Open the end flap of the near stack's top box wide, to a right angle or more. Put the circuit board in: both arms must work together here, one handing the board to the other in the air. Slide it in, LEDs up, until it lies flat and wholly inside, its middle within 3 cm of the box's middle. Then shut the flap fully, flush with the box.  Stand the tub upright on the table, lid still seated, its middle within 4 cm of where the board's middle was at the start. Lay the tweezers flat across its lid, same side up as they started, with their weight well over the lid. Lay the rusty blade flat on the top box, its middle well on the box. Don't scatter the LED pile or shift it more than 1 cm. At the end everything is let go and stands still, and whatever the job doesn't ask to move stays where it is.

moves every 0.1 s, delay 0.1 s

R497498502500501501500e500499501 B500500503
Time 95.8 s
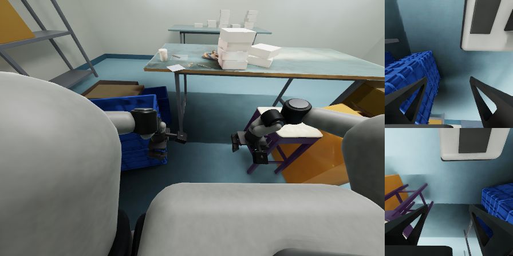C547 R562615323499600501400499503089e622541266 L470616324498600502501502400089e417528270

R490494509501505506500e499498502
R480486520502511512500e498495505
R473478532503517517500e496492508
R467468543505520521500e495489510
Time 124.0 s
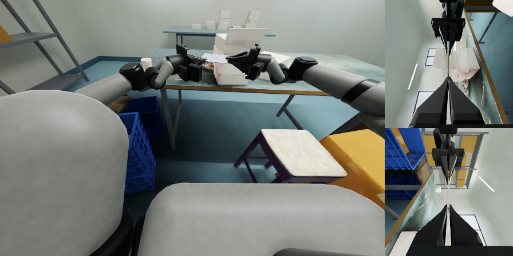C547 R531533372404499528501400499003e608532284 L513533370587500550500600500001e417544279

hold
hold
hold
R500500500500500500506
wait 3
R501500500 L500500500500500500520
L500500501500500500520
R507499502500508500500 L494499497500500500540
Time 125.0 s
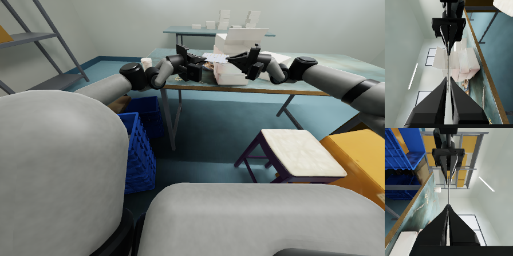C547 R531533372404499528501400499001e609532283 L513533370587500550500600500012e417543279

R514500504499516499500 L489499493500499500532
R518497504499519500500 L486499491500500500519
R520495506500520500500e515487474 L485500493
R517493505500519500500e512488476 L484502494499499499540
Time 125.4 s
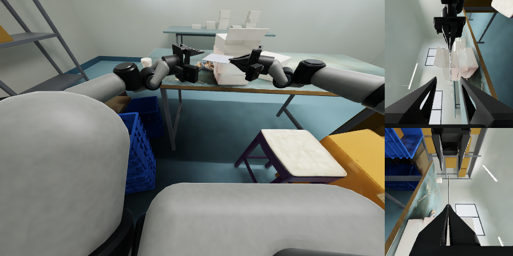C547 R536534374414501552499400501001e613527275 L509533367586500550500600500049e414540275

R518496505500519500500 L484502493498499498540
R519499505499519500500 L483504494494497495526
R517497504499519500500 L481506496490495492507
R516492504500519500500 L480508498489494491500
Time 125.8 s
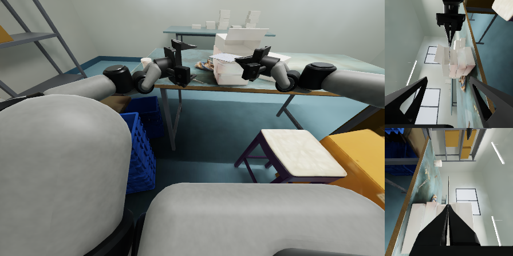C547 R543534376429503571499400503001e616523268 L503534364585499552505600494088e412536270

R516493503501519500500 L479510499489493491500
R516495504500519500500 L480511498488494491500
R515496504500519500500 L480509498488494491500
R513494504500519500500 L480508498489494491500
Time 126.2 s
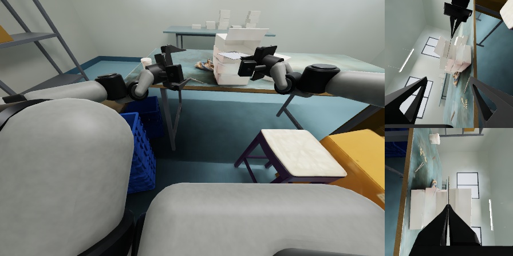C547 R549533378452504588499400504001e616519264 L496536363580496559520596479089e410530264

R510495504500518500500 L481508497489494490500
R508496506500518500500 L481509497489494490500
R506497506500518500500 L481508496489494491500
R505497518498513500500 L482506496489495491500
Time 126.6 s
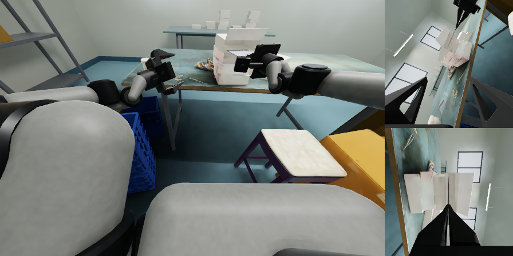C547 R557532382484504599499400504001e615519268 L487540362573496568537586465089e409523259

R505495529497507500500 L482505497489495491500
R506492523499504499500 L489502498494497494500
R500493523499502499500 L492501498496498496500
R495496531498500499500 L491500498495497495500
